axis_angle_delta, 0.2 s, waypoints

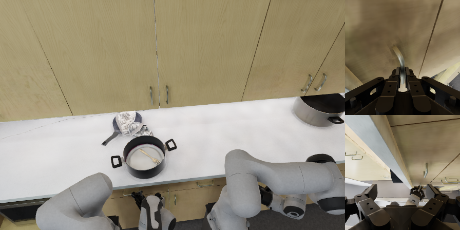R 173 -468 -55, 49 86 14, 1 16 -99, 85. L 237 158 -110, 71 60 -36, -46 0 -89, 8. Camera -373 10 1149, 70 -9 -71, -13 -99 0

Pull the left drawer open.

right position: 0.2 -0.1 -0.1; rotation: 0.47 -0.47 -0.75 0.5; gripper: 8.5
left position: -2.0 -0.1 -0.4; rotation: -0.99 0.16 -0.03 0.5; gripper: 0.0
